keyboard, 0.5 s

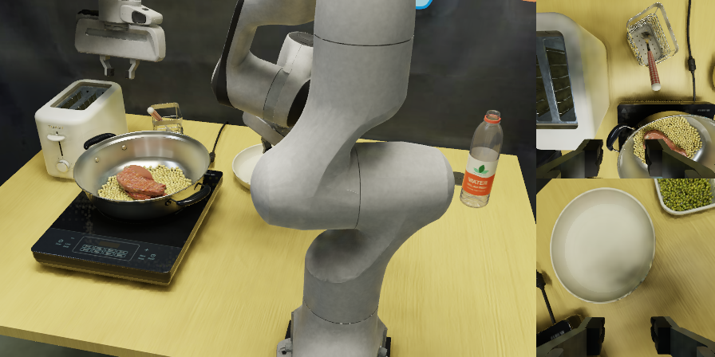R 20 622 1033, -18 97 17, 71 24 -66, 38. L -329 496 1189, -9 97 -24, 97 3 -24, 35. Camera 745, 0 55 84, 100 0 0

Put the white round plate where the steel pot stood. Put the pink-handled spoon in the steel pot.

R> d33 f28 w7 i2 e12 j1 z3 L> d31 f26 w9 k5 j2
